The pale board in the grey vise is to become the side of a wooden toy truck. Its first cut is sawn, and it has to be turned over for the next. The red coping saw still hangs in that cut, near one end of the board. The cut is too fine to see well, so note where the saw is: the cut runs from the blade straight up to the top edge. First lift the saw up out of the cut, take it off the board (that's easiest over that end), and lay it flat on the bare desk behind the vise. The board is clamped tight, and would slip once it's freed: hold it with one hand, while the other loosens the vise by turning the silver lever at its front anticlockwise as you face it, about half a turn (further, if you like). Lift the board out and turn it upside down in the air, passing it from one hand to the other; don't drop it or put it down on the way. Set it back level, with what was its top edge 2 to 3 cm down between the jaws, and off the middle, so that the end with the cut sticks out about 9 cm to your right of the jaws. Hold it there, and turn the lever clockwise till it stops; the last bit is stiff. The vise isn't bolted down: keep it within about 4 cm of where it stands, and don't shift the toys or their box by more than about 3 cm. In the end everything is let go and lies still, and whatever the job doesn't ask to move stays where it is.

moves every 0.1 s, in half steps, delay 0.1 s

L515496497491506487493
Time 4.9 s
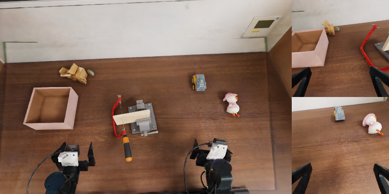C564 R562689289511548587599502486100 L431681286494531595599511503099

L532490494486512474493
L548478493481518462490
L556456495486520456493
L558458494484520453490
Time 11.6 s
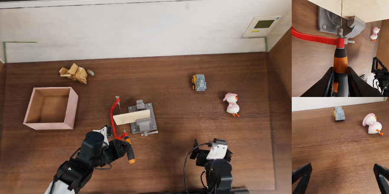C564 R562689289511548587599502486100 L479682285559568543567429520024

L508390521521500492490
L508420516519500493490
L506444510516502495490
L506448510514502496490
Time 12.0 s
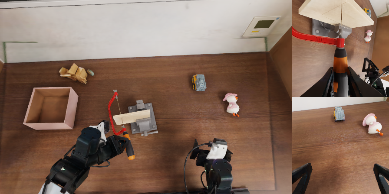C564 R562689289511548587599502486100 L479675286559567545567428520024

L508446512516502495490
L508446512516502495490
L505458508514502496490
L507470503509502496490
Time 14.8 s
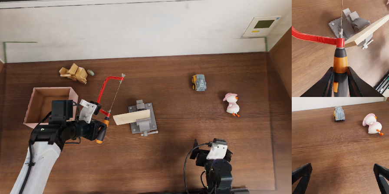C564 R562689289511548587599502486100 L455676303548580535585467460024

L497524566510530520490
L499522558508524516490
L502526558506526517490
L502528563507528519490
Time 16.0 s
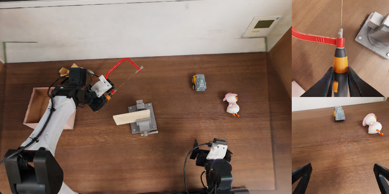C564 R562689289511548587599502486100 L451686337531588536566507425024

L520552549503528519490
L520544539503522515490
L529554534503524515490
L534560535505524518490
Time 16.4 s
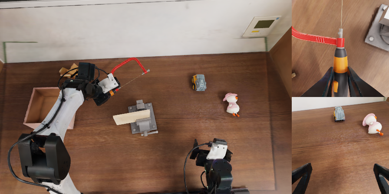C564 R562689289511548587599502486100 L454691344526590536554518418024

L536556534503520515490
L541566523501520516490
L542566521501520516490
L540564522503518515490
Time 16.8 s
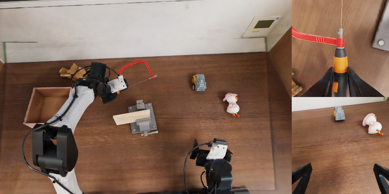C564 R562689289511548587599502486100 L459698350521590538542527413024

L531552511497512509490
L523550507495510508490
L518544510496506505490
L518546510498506504490
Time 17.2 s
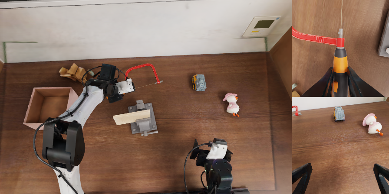C564 R562689289511548587599502486100 L464704353517590539530533411024

L519546504497504502490
L519542500494504502490
L514536496493502500490
L509536496493500497490
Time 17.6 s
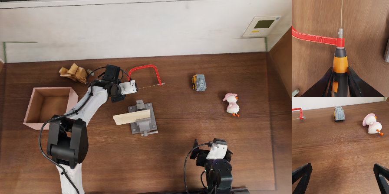C564 R562689289511548587599502486100 L466707355515590540526536410024

L507538496493498497490
L506542494492498495490
L506550487488498496490
L506548484488498496490
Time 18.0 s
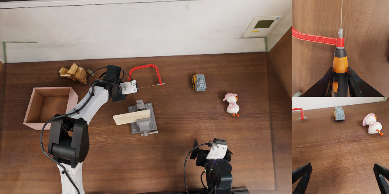C564 R562689289511548587599502486100 L466708356515589542525538411024

L505542482488496496490
L505538482490496495534
L505538482488496496534
L503540479485496495526
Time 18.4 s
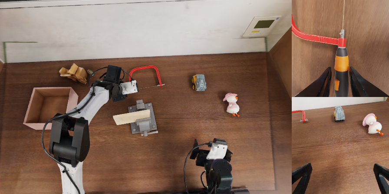C564 R562689289511548587599502486100 L467708358515589544525539411056

L503542475483496496500
L503540475485496495500
L503536479488498496500
L503528482489500498500
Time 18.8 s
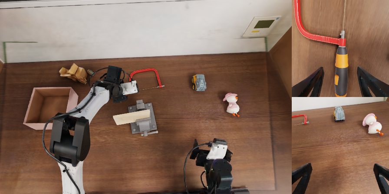C564 R562689289511548587599502486100 L467711356516590541527536411057

L500520486493500500500
L500510493
hold
hold
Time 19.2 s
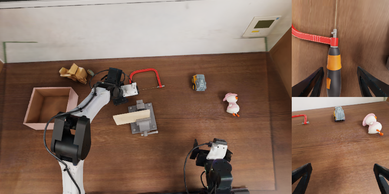C564 R562689289511548587599502486100 L467713354516591538527533409057

hold
R471510499498492501470 L495470492
R443522501496486500470 L492442484
R426532500492484503486 L489414483
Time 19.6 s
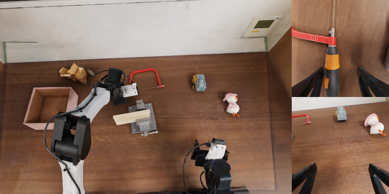C564 R558689289506548588600503491077 L467714353516592536527531409057

R464532499491498501500 L492410495508500497500
R471532499493504500471 L488398493511504491500
R457530504494500499471 L483392485507506486500
R437540502492492498486 L478382476505508482500
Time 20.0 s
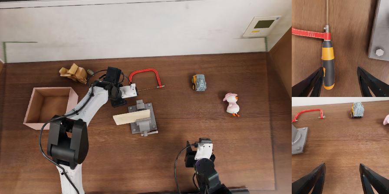C564 R545693290494550586600504505042 L467706347518594529526524406057

R440546503491492497470 L469380470505510478493
R441546504491492497471 L468384466505510475493
R439546506491490494487 L471388462504512473500
R436546508491488494486 L475396454503514472495
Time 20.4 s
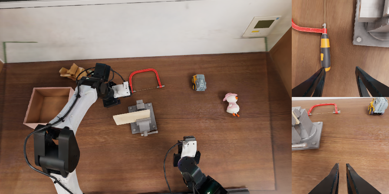C564 R531698292486553583599504514013 L462693339528593524526517405051

R435544510493488493486 L480404451504514469495
R432538513493486493500 L482406450504514466500
R426528519497484495500 L486414445504514466494
R418520524499482498500 L490420444508512464494
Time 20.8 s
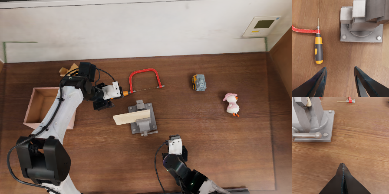C564 R521707293481558579597501522000 L458684330543589517524507403044

R414520525501478497500 L495424444508512464500
R439514513500484496500 L501430438508510461500
R466506505500488496500 L504436443511510462500
R482496502502494499500 L506442446511508465500
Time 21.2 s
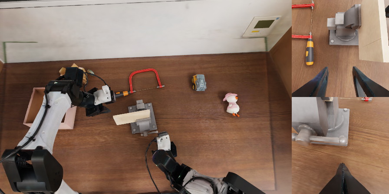C564 R512710296476559577596500529000 L458678320558580513521500402041

R485496503 L505450463512506474500
R486496504 L505456471514504477500
R486494504 L503460472512502478500
R488494503 L500462474513502480500
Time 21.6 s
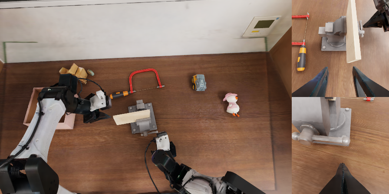C564 R511710296476559577595500530000 L459675314568573511519497402041

R491496501 L499462479513500482500
L500464481515500486500
L499466484515500486500
L497466485515500486500
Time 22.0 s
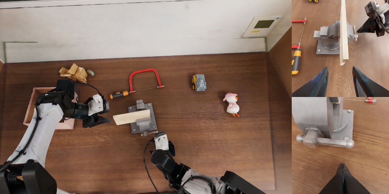C564 R510709296475559577595500531000 L460674309573568511519495402041

L497466488515500486500
L496468493515500490500
L496470498516500495500
L494472502515500497500
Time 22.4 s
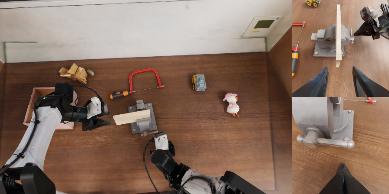C564 R510709296475558577595500531000 L461673308576564511519494402041

L492472503515500497500
L493472504515500497500
L493472504515500497500
L495478503511500498500
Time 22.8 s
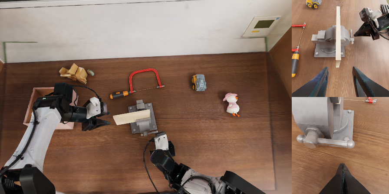C564 R510709296475558577595500531000 L460672308576563513519497402041

L497486502509500499500
L498494504
hold
hold
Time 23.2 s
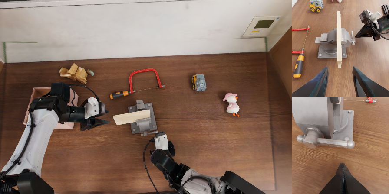C564 R510709296475558577595500531000 L460670308577562515519500402041

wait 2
R491504513512500504500 L523520507500498500492
R483510525526500507500 L544538512502498499492
R493524523519500497500 L562552508493498497490
R514538515506500484500 L572556501487496499494
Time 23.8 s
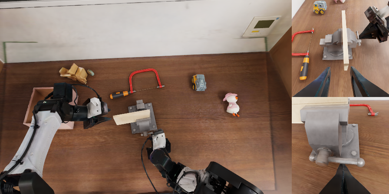C564 R504708301469546584595505532000 L464674312577561520519508402031

R513520520504500488500 L556546498486496500500
R504510528506500494500 L538536497484494501500
R502506522 L518528495485494503500
R504508509 L510524494486496504500
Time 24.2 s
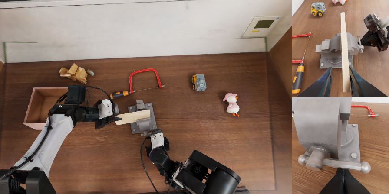C564 R504710305471544585595501532000 L471678313578559520520507402028

R507506503 L507522493489498505500
R507506503 L508522495491498504500
R507506503 L508522495491498504500
R507504503 L507520493491500504500
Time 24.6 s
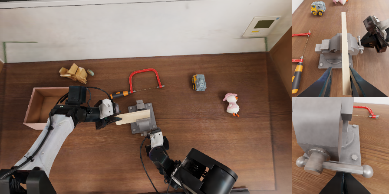C564 R504710305471544585595500533000 L471678312578560519521505402028

R506504501 L504516495493500504500
R504502500 L502514499495500503500
R504502500 L502514499495500503500
R504502500 L501510497
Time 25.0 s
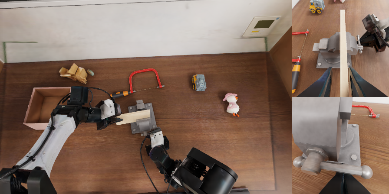C564 R504710305470544585594500533000 L472680312577561518521504402028

R504502500 L499504498
R504500500 L499500498499500498471
R504500500 L500500500499500498471
R504500500 L499500506503500501492
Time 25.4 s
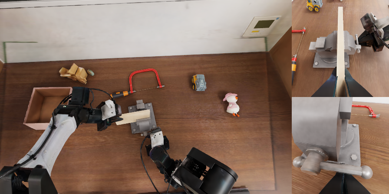C564 R504710305470544585594500533000 L472681311577562516520501402008

R503500498 L499498506503500501492
L499498506503500501492
R512482500 L497498507
R517464501 L499498506
R511446502 L500500504
R503438505506500506500 L500498504
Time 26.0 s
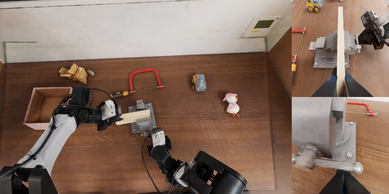C564 R507709304472548583594498533000 L472681311577562516520501402009

R499436510507502507500 L499500506
R496434512510502508500 L499500506
R490434514510502508500 L500498504
R485434514511502510500 L500500504
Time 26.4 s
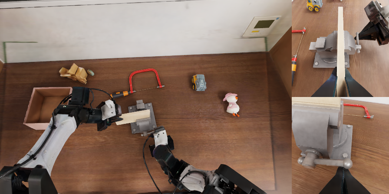C564 R509704303473550582594496533000 L472681311577562516520501402009

R479430516511502510500 L500500504
R472426516512502511500 L500500504
R465422515513502513500 L499500506
R458420515514504515500 L499500506
